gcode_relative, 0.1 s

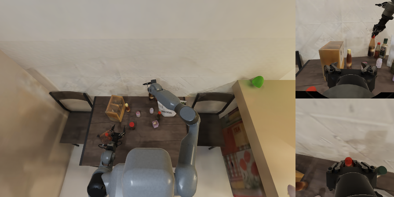R 774 -43 230, 53 12 -84, 22 -98 0, 26. L 414 229 204, 95 -11 -29, -12 -99 -1, 89. Camera 34 -47 1394, 48 3 -88, 2 -100 -2

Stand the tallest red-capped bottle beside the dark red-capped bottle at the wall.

T1 G91 G1 X0.1 Y-0.3 Z-2.5 A0.0 B0.0 C0.0 S0.0
